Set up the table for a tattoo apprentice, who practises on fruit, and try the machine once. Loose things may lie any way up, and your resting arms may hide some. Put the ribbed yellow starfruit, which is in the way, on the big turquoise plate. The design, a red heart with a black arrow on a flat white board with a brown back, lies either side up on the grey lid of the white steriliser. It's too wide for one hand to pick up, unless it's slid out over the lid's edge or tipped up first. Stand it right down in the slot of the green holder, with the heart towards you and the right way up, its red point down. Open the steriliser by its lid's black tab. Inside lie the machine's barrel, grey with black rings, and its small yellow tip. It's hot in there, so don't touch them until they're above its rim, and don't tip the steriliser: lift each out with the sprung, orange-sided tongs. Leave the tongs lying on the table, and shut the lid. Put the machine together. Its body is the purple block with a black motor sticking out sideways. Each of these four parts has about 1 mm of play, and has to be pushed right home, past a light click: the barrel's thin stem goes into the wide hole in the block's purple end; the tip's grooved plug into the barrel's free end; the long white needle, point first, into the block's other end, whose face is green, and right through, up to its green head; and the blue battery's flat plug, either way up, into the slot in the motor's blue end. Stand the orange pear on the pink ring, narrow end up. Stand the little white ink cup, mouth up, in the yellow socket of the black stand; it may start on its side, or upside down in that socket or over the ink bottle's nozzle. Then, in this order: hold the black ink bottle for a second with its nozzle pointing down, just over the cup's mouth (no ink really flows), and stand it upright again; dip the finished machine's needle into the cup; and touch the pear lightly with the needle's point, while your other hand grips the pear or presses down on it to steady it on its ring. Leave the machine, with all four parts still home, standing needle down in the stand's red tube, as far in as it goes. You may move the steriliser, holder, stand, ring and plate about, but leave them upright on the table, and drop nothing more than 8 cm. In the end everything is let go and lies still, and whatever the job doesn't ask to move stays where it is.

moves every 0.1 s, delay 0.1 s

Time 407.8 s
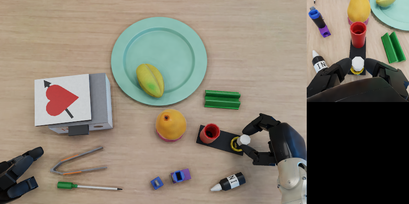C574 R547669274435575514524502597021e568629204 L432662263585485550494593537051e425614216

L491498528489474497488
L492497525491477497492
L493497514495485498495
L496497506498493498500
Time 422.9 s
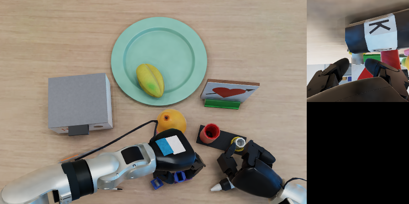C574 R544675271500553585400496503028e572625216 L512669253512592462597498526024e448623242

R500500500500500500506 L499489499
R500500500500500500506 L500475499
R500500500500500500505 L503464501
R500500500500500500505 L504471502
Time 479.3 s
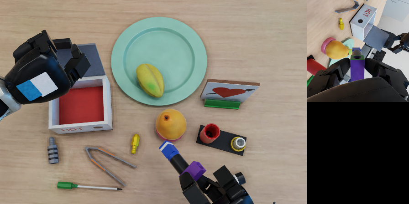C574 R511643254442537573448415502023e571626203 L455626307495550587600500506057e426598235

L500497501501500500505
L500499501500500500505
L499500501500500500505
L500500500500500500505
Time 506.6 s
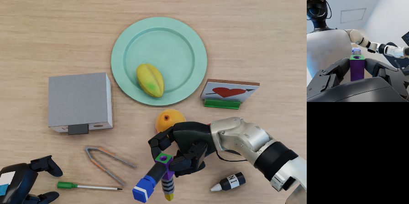C574 R498640256444444439418546534023e560623240 L442670250550586498509497600030e427613194

R503500502497500498490 L487502498498496503500
R501497504 L487502498498496503500
R501497505 L489501499499496503500
R501496505 L492500500500497502500
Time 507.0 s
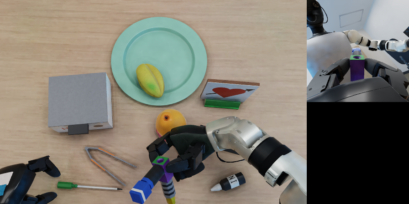C574 R497642255443442441420556523023e558623242 L441671250549587498507498600030e427613194

R500496504 L495500500
R500497503
R500497502
R500498501
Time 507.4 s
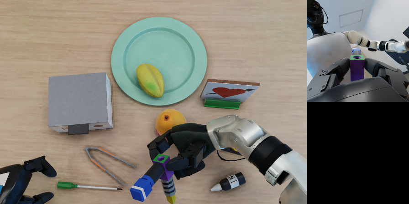C574 R497642255443443441420555524023e558623243 L439671250548588499505498600030e427612194

hold
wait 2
L504509500
L508518499
L511523498
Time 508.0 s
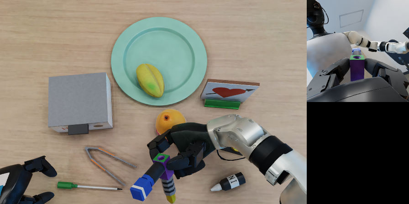C574 R497641256443442441420555524023e558622243 L439672250549587500504497600030e428613194

L511523496
L508517497
L506512497
L504508498499502500487
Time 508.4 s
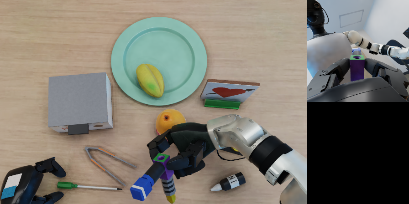C574 R497641256443442441420555524023e558622243 L442678250549587500504498600030e430618196

L504506499499501500487
L503504499499501500472
L503502499499501500476
L502501499500501500487
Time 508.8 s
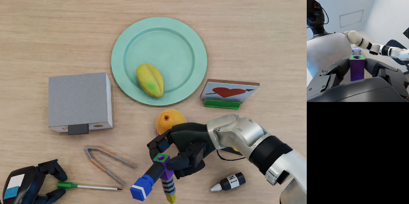C574 R497641256443442441420555524023e558622243 L442680249548588499505498600015e430619196

L502501499500501500490
L503501500500501500490
L502501500500501500490
L502496499
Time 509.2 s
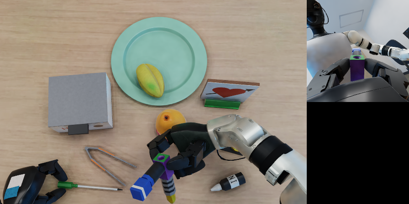C574 R497641256443442441420555524023e558622243 L443680249548588499505498600014e430619196

L501490499
L501478500
L499468503
L501475504
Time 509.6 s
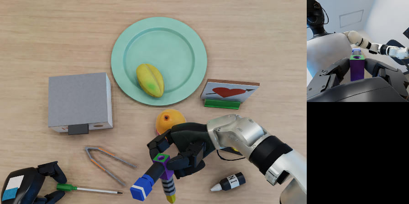C574 R497641256443442441420555524023e558622243 L443676248547588497507500600014e429616195

L501487505
L500496504
L499498502
L499498502
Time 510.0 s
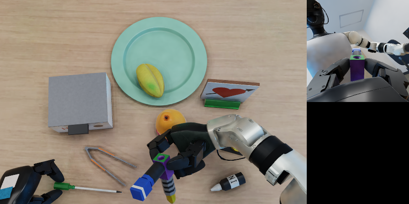C574 R497641256443442441420555524023e558622243 L443672249548588498506498600014e428613193

L499498502
L499498501
hold
hold
hold
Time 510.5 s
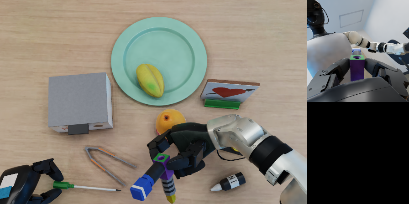C574 R497641256443442441420555524023e558622243 L443671249548588499506498600014e427613194

hold
L508482520500515505490
L517463540501530509490
L522450552502539512490
L524450551501539513490
L525451547501539512490
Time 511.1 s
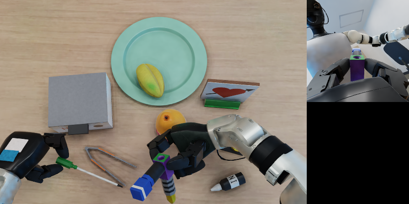C574 R497641256443442441420555524023e558622243 L449657264534593487541498591014e423609207

L525453545501539512490
L530454537508537508490
L537455531514535503490
L545457522521532496490
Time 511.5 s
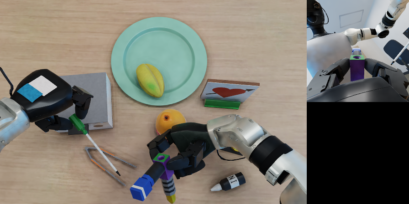C574 R497641256443442441420555524023e558622243 L462638281516597484579497562014e425607228

L550454520526529491490
L554452518529528487490
L556449519531528485490
L547462511526523488490
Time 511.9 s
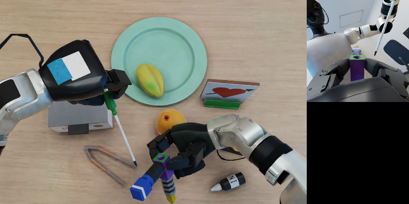C574 R497641256443442441420555524023e558622243 L481622287527596507593472524014e432608240

L538476503521517491490
L522488500512509495490
L511489501508504497490
L504490502504501498490
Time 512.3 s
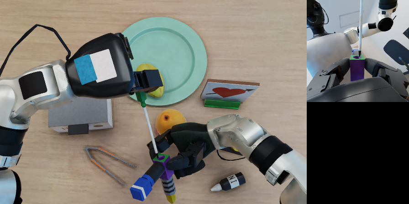C574 R497641256443442441420555524023e558622243 L493616287538590519592461500014e438610246

L503490502503501498490
L503491502503501498490
L503491502503501498490
L502493502
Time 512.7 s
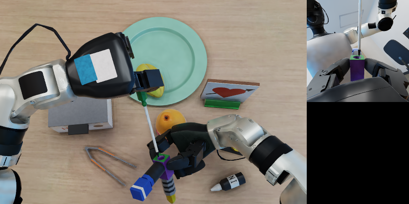C574 R497641256443442441420555524023e558622243 L493615287539590520592461498014e439609246

L501496501
L501498500
hold
hold
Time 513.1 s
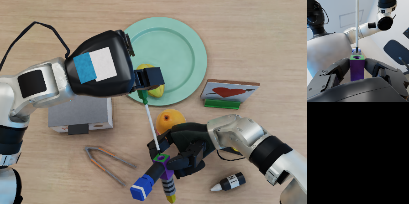C574 R497641256443442441420555524023e558622243 L493614287540589522591459497014e439609246

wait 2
L500502498500499501490
L500505496500498501490
L500508494
L500508494
L501509491
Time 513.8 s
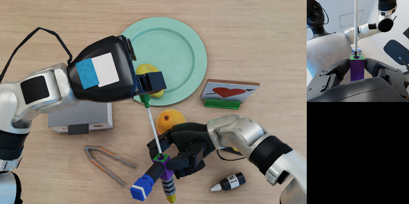C574 R497641256443442441420555524023e558622243 L494615286540589522591459498014e438611245

L502510489
L503514485
L505515483
L506517481
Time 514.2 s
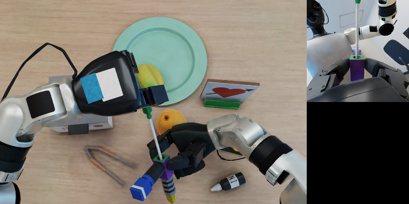C574 R497641256443442441420555524023e558622243 L495619281540589522591460499014e437614241

L507516481
L506516481
L507516481
L507517481
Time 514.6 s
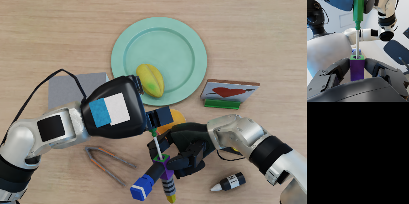C574 R497641256443442441420555524023e558622243 L497625274540589522591460499014e436619235

L507517481
L505515483
L505512486
L504511489
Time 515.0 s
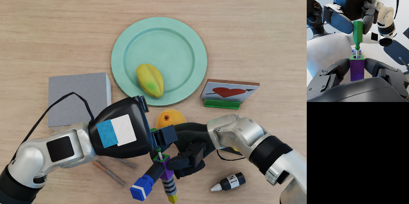C574 R497641256443442441420555524023e558622243 L499629269540589523591459499014e436622230

L504510490
L503510490
L503510489
L503509489
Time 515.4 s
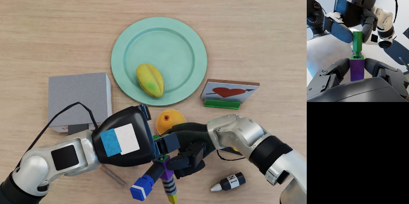C574 R497641256443442441420555524023e558622243 L500632266540589524591459499014e436624228

L503509489
L503508491
L503507492
L502506493
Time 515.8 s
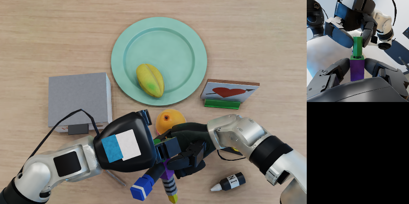C574 R497641256443442442420555524023e558622243 L500633265540588525591459499014e436625226

L502505494
L501504495
L501504495
L501503496
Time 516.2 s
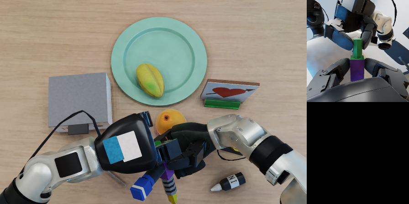C574 R497641256443442442420555524023e558622243 L500633264540589524591459499014e436625226

L501503496
L501503497
L501502497
L501502498
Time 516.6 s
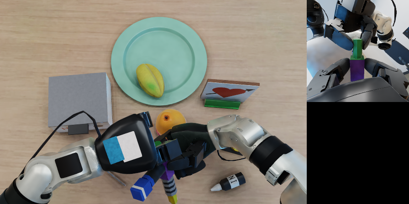C574 R497641256443442442420555524023e558622243 L500634264540589524591459499014e436625226

L500502498
L500501499500501501525
L500500500500501501525
L500500500500501501518
L498497504500498500513
L495485503500498499510
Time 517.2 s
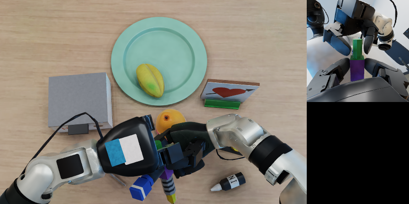C574 R497641256443442441420554524023e558622243 L501634263539589522592461497025e436625226

L492473502500499499508
L487473493503501488508
L485479484506504477507
L483492469512509481510
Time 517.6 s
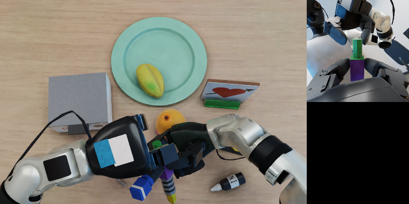C574 R497641256443442441420554524023e558622243 L498628260546586521588453496029e433623223

L484499460519512491509
L490501471515509499508
L495499489509504501507
L498497502504501500506
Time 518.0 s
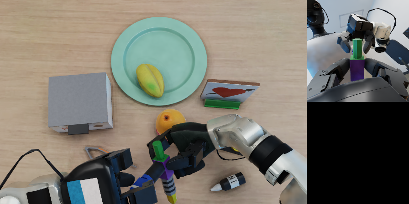C574 R497641256443442441420555524023e558622243 L493628248560576526580444480033e430622210

L498499503502499500505
L498499503501499500505
L498500503500498501505
L499500502500499500505
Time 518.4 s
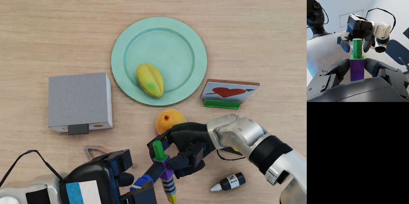C574 R497641256443442441420555524023e558622243 L493628249560575527580444478033e430622210

L499499501500499500505
L500499500500500500505
L500499500500500500505
L500500500500500500505
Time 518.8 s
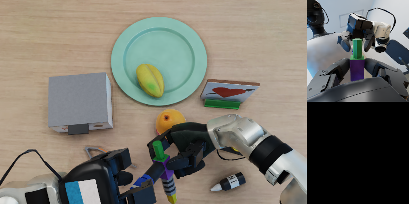C574 R497641256443442441420555524023e558622243 L492628249559575528580445479033e430622211

L500500500500500500505
L505506503500500500505
L510512505500500500505
L512517507500500500505
L511518506500500501505
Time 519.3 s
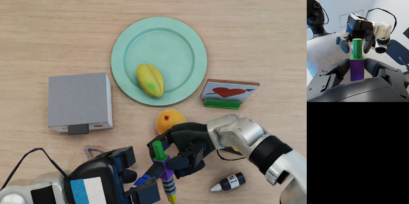C574 R497641256443442441420555524023e558622243 L494630250560575528580444478033e432624212

L508514504500500501505
L506510502500500501505
L503505501500500500471
L502502501500500500471
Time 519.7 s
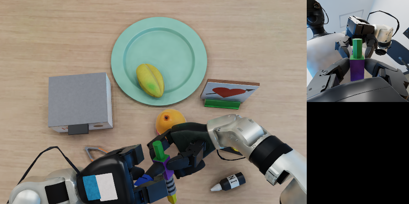C574 R497641256443442441420555524023e558622243 L497634251560575528580444479031e434627213

L501501500500500500480
L501500500500500500486
L501500500501500500486
L501500500500501500486
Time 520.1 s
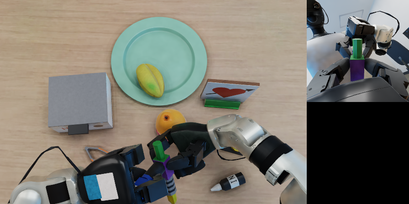C574 R497641256443442441420555524023e558622243 L497634251560575528580444479023e435627213

hold
hold
hold
hold
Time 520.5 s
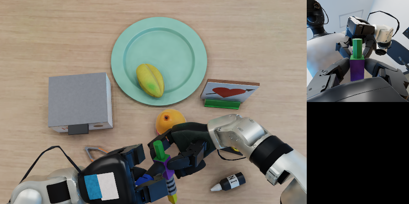C574 R497641256443443442420555524023e558622243 L497634251560575528580444478023e435627213

R499500500500500501523
R499500500500500501523
R499500500500500500517
R501501501500500499513
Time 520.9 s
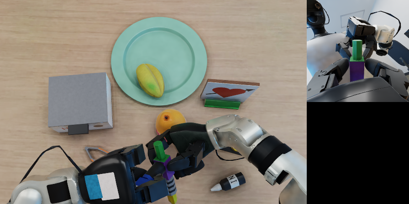C574 R497641256444442441419554523030e557623243 L497634251560576527580445478023e435627213

R501501501500500499509
R501501501501500499507
R501501500501500500507
R501501500501500500506
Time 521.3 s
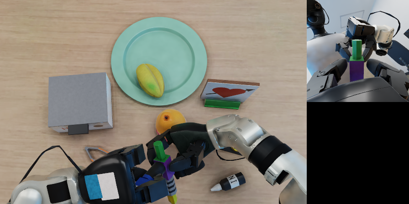C574 R497641256444442442419554524035e557623243 L497634251560575527580444478023e435627213

R500501500501500500506
R500501500500500499505
R500501500500500499505
R504498510505500499505 L496496496
R507495521510500499505 L492492491
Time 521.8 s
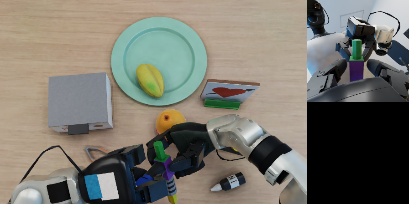C574 R497641256443442441420554524036e558622243 L497634251560575527580444478023e434627213

R510490518526501499505 L489491492
R511488509538502498505 L489492495
R510485502547500499505 L487496504
R507485501549499499505 L485499509
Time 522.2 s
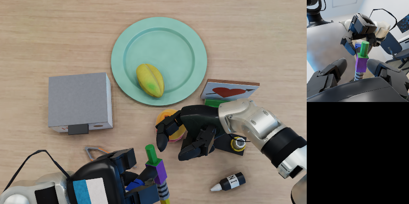C574 R501640261440461430422550539036e561619244 L494632249559576528580445478023e432624211

R510488503551500499506 L484501513
R513490504551500499506 L484501512
R518496503551501499506 L489500507
R523502501551502499505 L494500503
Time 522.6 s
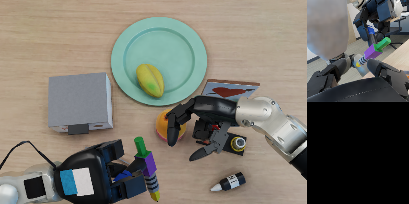C574 R507637263439516422425521563036e572613238 L488632253560575527580444478023e430622213

R530508498552503498506 L498500501
R533511497552504498506
R534510495553504498507
R532509493553503498506
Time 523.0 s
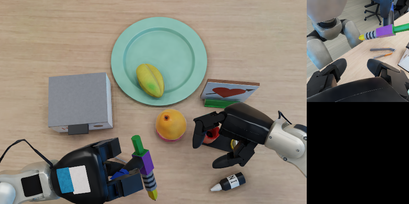C574 R518643262438555445430491571037e580609227 L488632254560575527580444478023e429621213

R532511492552504494506
R532514491550506491506e508488465
R525518492534510482506e504492470
R517520496520514476506
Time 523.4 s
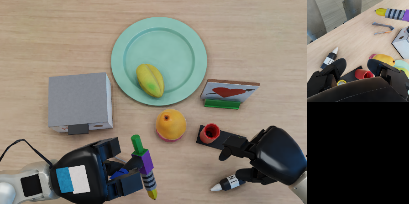C574 R532651258444583495432458561038e584603213 L488632254560575527580444478023e429621213

R511521499509518473506
R511526497504521472505
R511530493500523470505
R512532490497524468505
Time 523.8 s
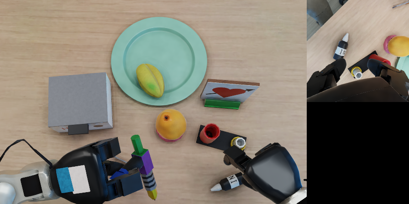C574 R537660257474596512435474572039e583607206 L488632254560575527580444478023e429621213

R513530490497524468505
R513529489497523469505
R511519490498515479505
R507508493499506489505
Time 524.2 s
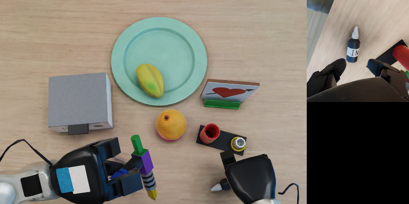C574 R541672255512599508453499588039e575621202 L488632254560575527580444478023e429621213

R503501495500501496505
R500500496500500499505
R499500497500500499505
R499500497500499500505
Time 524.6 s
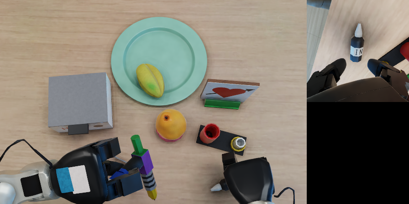C574 R543673254518598506456502590039e573623202 L488632254560575527580444478023e429621213

R499500497500500500505
R499500498500500500505
R499500499500500500505
R499500499500500500505
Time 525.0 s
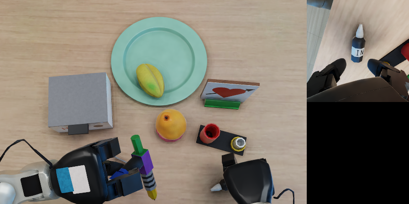C574 R543673253519598507456502590039e573623202 L488632254560575527580444478023e429621213

R500500500500500500505
R500500500500500500505
R493509496500500501505
R487518493500500501505
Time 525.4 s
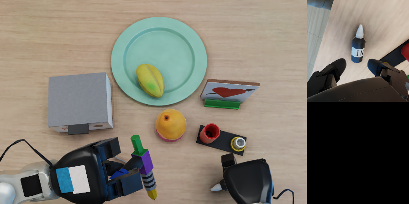C574 R543673253518598507456502590039e572624201 L488632254560575527580444478023e429621213

R485524491501500500505
R487525491501500499505
R491518493501499498505
R495512495500499498505
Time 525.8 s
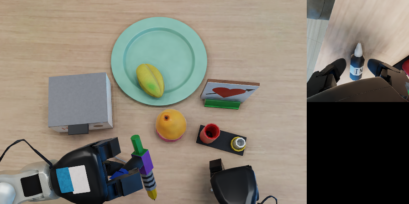C574 R537680251516598507457500590039e567628200 L488632254560575527580444478023e429621213

R499506498500499499505
R499503499500499500505
R499501500500500500467
R500502499499500500467
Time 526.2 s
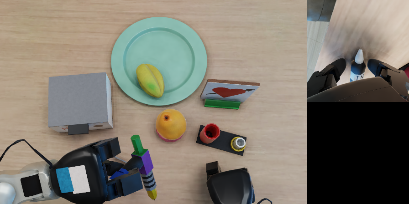C574 R536682250517598508456500590039e565629199 L488632254560575527580444478023e429621213

R500502499499500500477
R500502499499500500487
R500502499499500500487
R500501499499500500487
R500496499
R500491499
